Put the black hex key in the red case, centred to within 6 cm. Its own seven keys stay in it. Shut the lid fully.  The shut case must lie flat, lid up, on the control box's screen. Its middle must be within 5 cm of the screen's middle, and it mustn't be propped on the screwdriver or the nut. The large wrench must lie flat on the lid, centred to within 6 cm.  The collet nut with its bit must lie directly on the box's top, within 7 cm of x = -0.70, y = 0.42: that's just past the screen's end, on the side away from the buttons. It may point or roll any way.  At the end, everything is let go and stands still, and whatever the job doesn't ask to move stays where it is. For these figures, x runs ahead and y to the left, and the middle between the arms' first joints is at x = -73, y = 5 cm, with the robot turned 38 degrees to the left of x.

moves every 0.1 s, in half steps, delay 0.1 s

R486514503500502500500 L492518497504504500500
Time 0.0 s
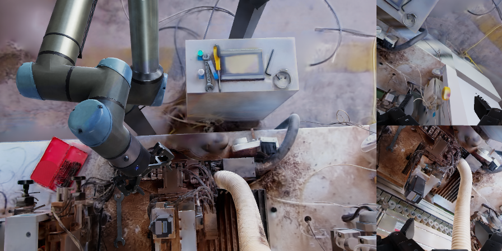C580 R479717249532588465577497563087 L645716392530589465577499564087

R471530505503506499500 L483538497507508500500
R438562513506512499500 L468570492514514500500
R418582517507514497500 L461586490517516499500
R395606521507518497500 L456598487519520500500
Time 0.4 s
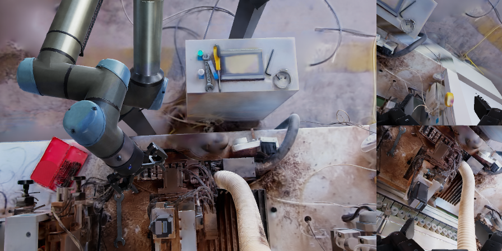C580 R469726251531589466581495558087 L641726390528591469581495558087

R387614522507520497500 L457598490519520500500
R381620525508522498500 L455596489518520502500
R381620525509522496500 L455596489519520500500
R382620523509522496500 L455596489518520502460
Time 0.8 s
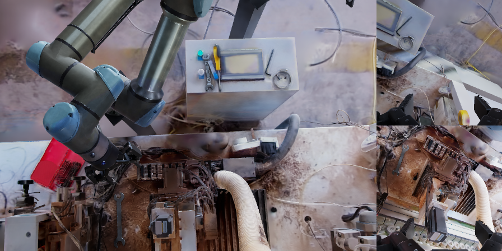C580 R449747255528590466588491547087 L633744389524594477588489547087

R380620522508522495500 L455598489518522502460
R381620520507522497500 L455598489517520503460
R380620519508522498500 L455598489520522503460
R381622517510522499460 L456598487518520504461
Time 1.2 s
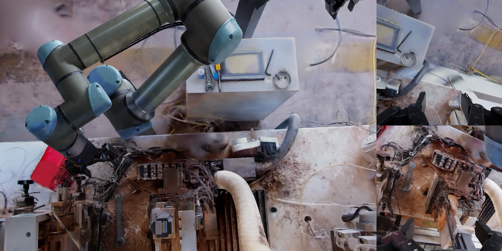C580 R427769258525591467593487534087 L625762387520597485593486534044

R381622517511522497460 L456598487518522504471
R382624516509522496460 L455598489516520505486
R381624513509522496460 L455598489517522503500
R382626511511522497462 L457598490516522505500
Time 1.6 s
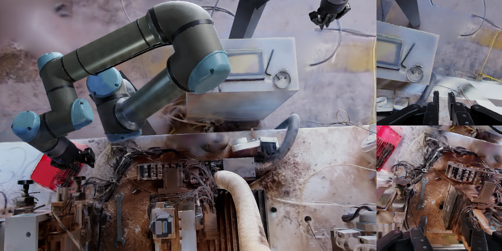C580 R405791261522593469597484520047 L617779384516598493597486520015

R385626511511522497469 L457600490516522505500
R388628510510524499481 L456598491516522505500
R389628511509524501500 L454598490516522505500
R392632510509524501500 L456598491516522508500
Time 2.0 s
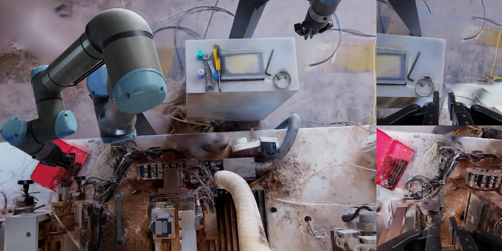C580 R384814263518594472598483504016 L609797382513599501599487505015

R395636510509524501500 L456600491515522510500
R397638506508524503500 L458600492514522508500
R398640505508526505500 L459600493512522507500
R402642502507526507500 L461600494510522506500
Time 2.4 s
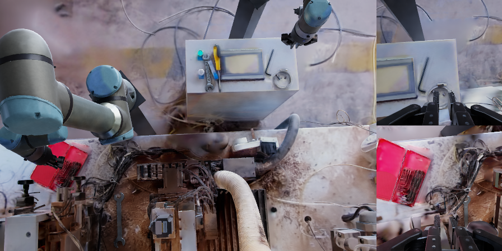C580 R365839264512596475598485489016 L602815381508599508599493491015

R405642502506526506500 L463600496510522506500
R409644498506524506500 L465602499507522507500
R412646494507526507500 L467602503506522509500
R418652489509526508500 L471602508500522507500
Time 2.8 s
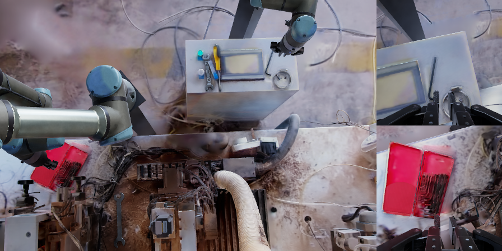C580 R348865264504597478596490472016 L595833380505599511597498477015

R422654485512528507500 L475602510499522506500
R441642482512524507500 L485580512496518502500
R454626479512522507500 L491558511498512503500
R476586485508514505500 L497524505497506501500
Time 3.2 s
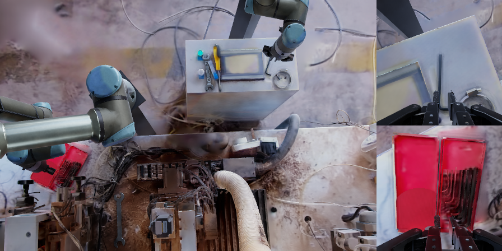C580 R336890261496599485590497457016 L592848382503600509594500466015

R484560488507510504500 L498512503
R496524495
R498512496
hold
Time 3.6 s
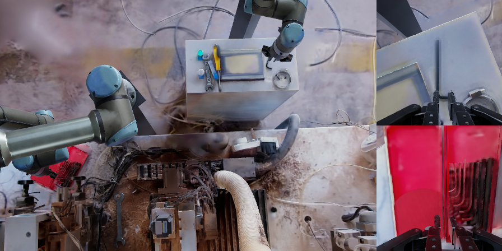C580 R334898259493599488588500453016 L592849382503600509594500465015

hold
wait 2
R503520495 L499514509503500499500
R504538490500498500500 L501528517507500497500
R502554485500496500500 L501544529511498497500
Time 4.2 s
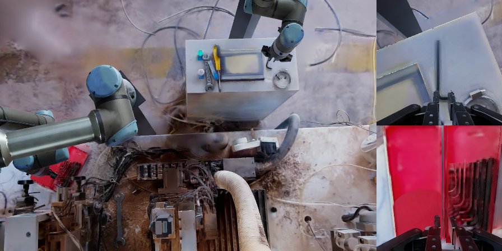C580 R334901259493599488588500453016 L592852383504599510594500465015

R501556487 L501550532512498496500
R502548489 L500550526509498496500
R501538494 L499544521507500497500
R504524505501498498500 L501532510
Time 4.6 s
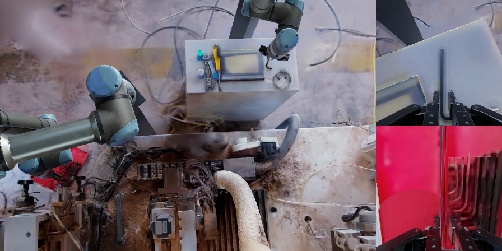C580 R334909257493599488589500455016 L592860388506598516594500466015

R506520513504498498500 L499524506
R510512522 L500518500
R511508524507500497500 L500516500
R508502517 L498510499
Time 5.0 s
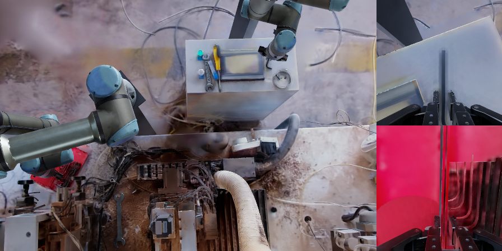C580 R336912259495599490590500456016 L592864389506598517594500466015

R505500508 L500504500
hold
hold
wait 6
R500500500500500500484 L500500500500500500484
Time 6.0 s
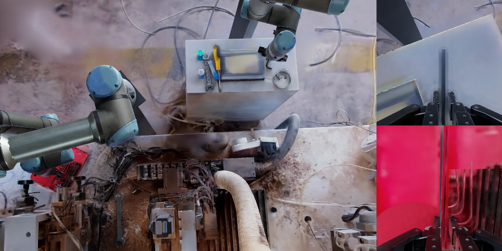C580 R336912260496600491590500456016 L592865389506598517594500466015

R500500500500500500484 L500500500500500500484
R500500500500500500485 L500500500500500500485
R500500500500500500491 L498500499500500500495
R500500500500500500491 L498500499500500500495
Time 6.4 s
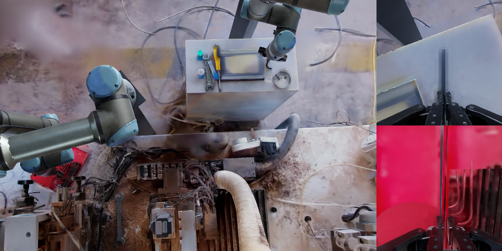C580 R336912260496600491590500456009 L592865389506598517594500466005

R500500500500500500491 L500500500500500500495
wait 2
R501482503 L500480500
R501464506 L500462500
R497444524500504500491 L504438493503492499495
R492438540500508500491 L510432487503486499495
R491436567500512500491 L526438474506464499495
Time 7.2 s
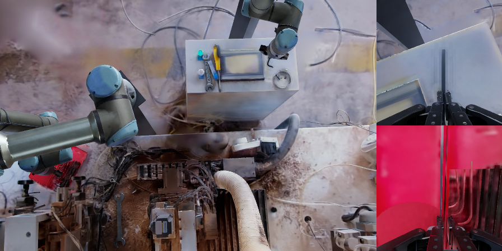C580 R336904264496600491589500454009 L593856388506598519595500470005

R492438580500512500491 L540450466507446497495
R496436613500516500491 L547460466508430495495
R497432633498516499491 L547464473504428493495
R505432659498520499491 L547470482503428492495
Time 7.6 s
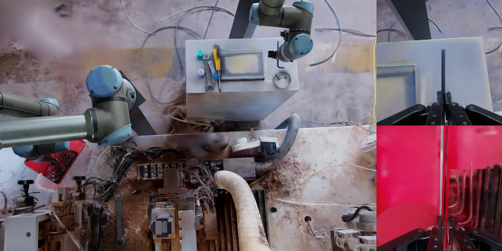C580 R336892282495600492584499446009 L600848383500597524600498507005

R509434666500520500491 L547472485503428492495
R518442674500520500491 L545474488503428492495
R523446675500518500491 L544474490504428490495
R531452677500518500491 L544476490504428490495
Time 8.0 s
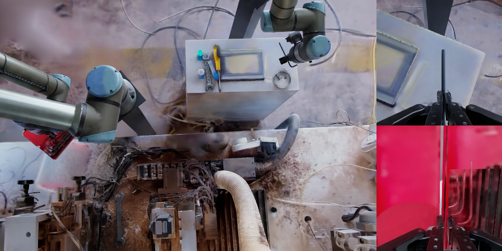C580 R339881313495600492577499437009 L608843381494597524586493550005

R537456674502520501491 L546474491505428492495
R546462672500520500491 L545476493505428492495
R552466667500520500491 L545476493508426491495
R563472660500518500491 L545476493508428491495
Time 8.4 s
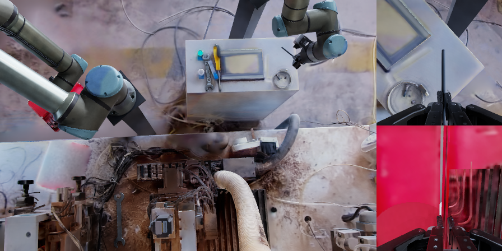C580 R346874344494600493569499428009 L616839380489596524555486582005

R572476656500518500491 L546476491508428491495
R588478654500518500491 L545476493510430492495
R598480653500518500491 L543478492511430490495
R613482644500520500491 L534482495509446494495
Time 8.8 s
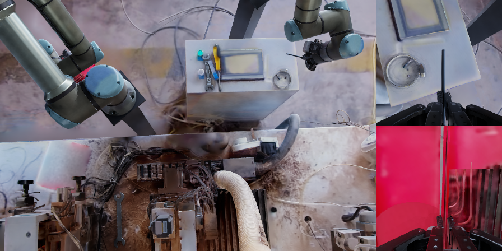C580 R361870372493600493561499420009 L624835378483596524513478597005

R621482639501520498491 L523488498506462494495
R635480624501520498491 L510494499503484499495
R644478616501520498491 L504498498501494498495
R655474595500520500491
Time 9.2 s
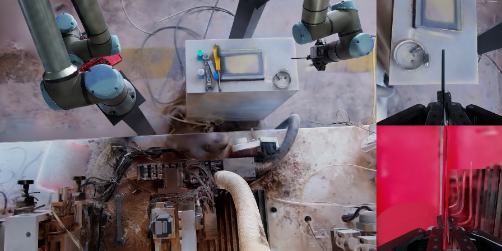C580 R385866395493600495550499414009 L627833378481595523497476597005

R663470583500520500491
R671468562500518500491
R674466550500518500491
R681464528500518500491
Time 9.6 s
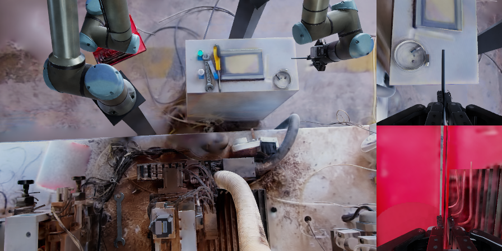C580 R415861407492600495540498408009 L627833378481595523497476597005

R681462516502520501491
R684464500500518500491
R681464493500518500491
R682468484501516498491
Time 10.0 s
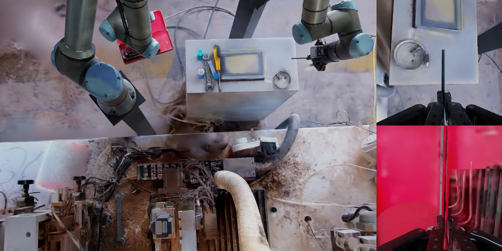C580 R447854409491600496529498404009 L627833378482595523497476597005

R683470480501516498491
R684476473500514500491
R685476472500514500491
R685480472500514500491
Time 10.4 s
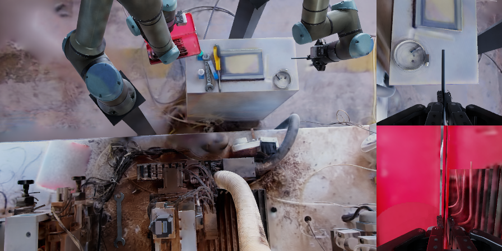C580 R480849404491600497520499402009 L627833378482595523497476597005

R683482471501514498491
R682488472500514500491
R679494470500514500491
R679502478500512500491
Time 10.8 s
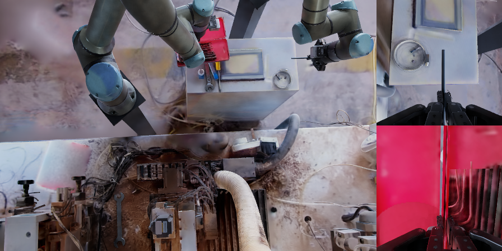C580 R512847399491600498512499401009 L627833378482595523497476597005

R675506480502510501491
R667514489502508501491
R659520491502508501491
R630532496500508500491
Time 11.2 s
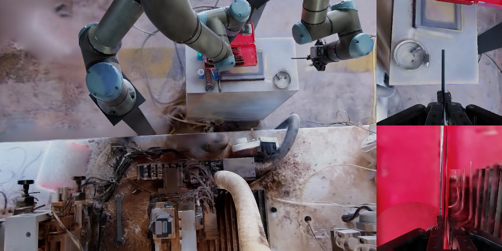C580 R543849397491600499506500400009 L627833378482595523497476597005

R606536496500506500491
R564532500
R546522498500502500491
R517512499
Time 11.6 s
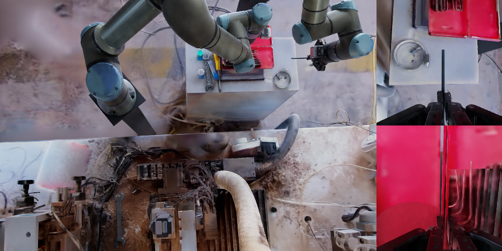C580 R557854397490600500504500400009 L627833378482595523497476597005

R511506497
hold
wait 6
R499512502
R498524503
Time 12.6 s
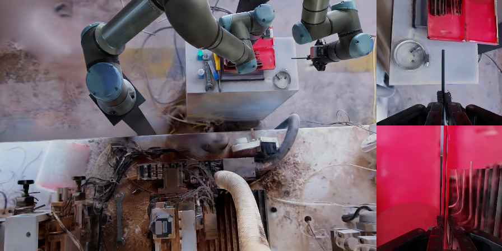C580 R559855397490600500503500400009 L627833378482595523497476597005

R498528503
R498522503
R498516503
R498514503
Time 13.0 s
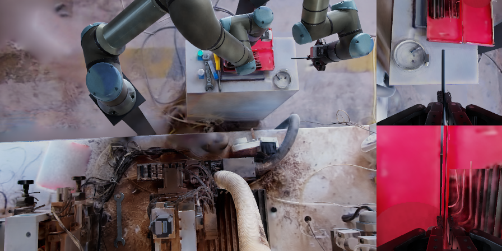C580 R558859397490600500503500400009 L627833378482595523497476597005

R499508502500500500514
R501504503500500500509
R499500502500500500509
hold
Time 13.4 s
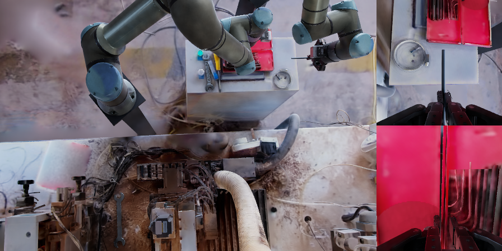C580 R559860397491600500503500400019 L627833378482595523497476597005

R497486501
R499470502
R502448501
R503438502
